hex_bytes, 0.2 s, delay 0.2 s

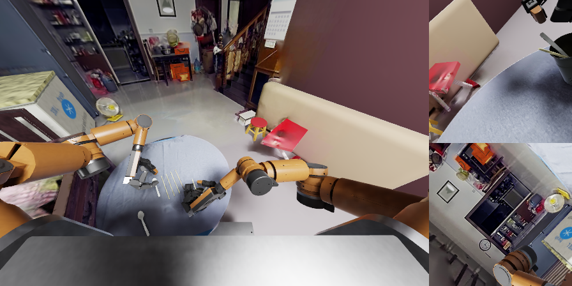R -112 609 294, -53 11 84, 84 0 54, 31, tips -96 -78 145, -89 -106 149, -67 -124 144, -37 -90 43, -19 -109 36. L -324 602 332, 70 69 19, 26 0 -97, 42, tips -97 76 148, -97 118 152, -74 135 147, -37 91 42, -18 109 35. Base. Camera 805, 0 71 71, 100 0 0

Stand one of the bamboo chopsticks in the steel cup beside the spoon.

87E7FC7BB7FC7F6800B7B80382482478C76682B79C76A836800800800800800800800800800800800800B9C800800800800800800800800800800800800800800800800800800
